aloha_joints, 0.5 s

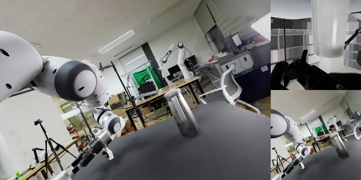R joints -24 66 41 -88 17 86 -136, 428 258 113, -80 57 -20, -58 -82 0, 88. Camera 87 -345 328, 94 34 0, 31 -84 -44
[-0.414, 1.160, 0.707, -1.530, 0.296, 1.501, -2.376, 1.00]

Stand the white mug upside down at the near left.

done
